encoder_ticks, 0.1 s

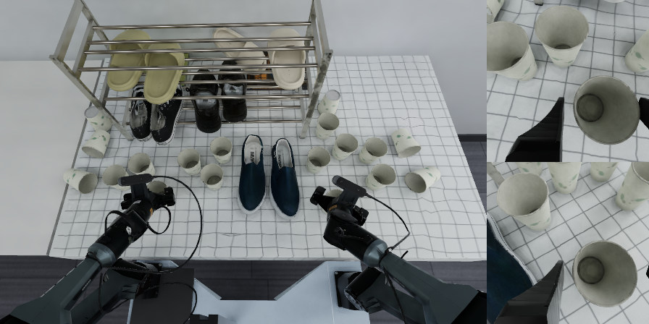R joints 39 70 -27 -47 48 101, 231 -261 92, 53 -27 -80, -47 -88 -1, 99. L joints -17 60 -19 40 24 -61, 236 291 86, 59 11 -80, 19 -98 1, 87. Camera 1 -4 869, 41 3 -91, 4 -100 -2
2492,2847,1737,1510,2591,3200,99,1853,2730,1834,2502,2319,1348,87

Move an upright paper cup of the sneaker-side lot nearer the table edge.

2483,2827,1708,1547,2626,3134,99,1852,2738,1835,2499,2313,1352,70
